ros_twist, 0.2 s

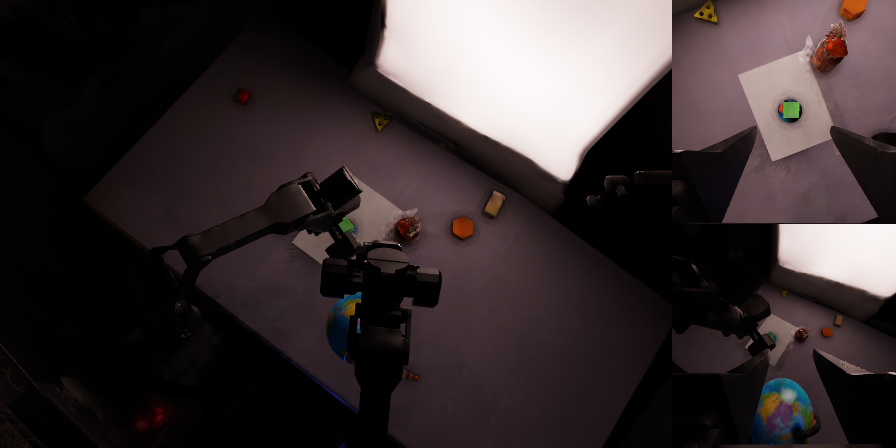R 343 -13 307, 55 38 -74, 57 -82 0, 50. L 389 130 113, 32 -9 -94, -30 -95 -1, 85. Camera 118 -104 1297, 22 18 -96, 65 -76 0

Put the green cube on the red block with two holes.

right_twist: {linear: {x: 0.000, y: 0.000, z: 0.000}, angular: {x: 0.00, y: 0.00, z: 0.00}}
right_gripper: {position: 0.050}
left_twist: {linear: {x: -0.027, y: 0.007, z: 0.053}, angular: {x: 0.00, y: 0.00, z: 0.00}}
left_gripper: {position: 0.086}
